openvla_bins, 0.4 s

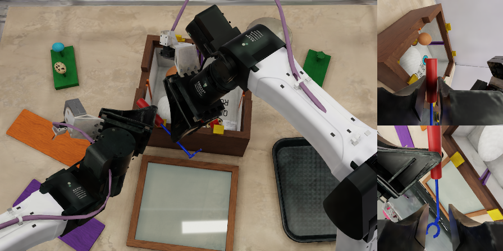R -14 10 717, -60 42 68, 64 -26 73, 33. L -85 -24 750, 11 -70 70, 35 -64 -69, 18. Camera 855, 0 -40 -92

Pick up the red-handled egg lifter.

123 131 133 127 126 128 95 128 128 128 129 128 127 0
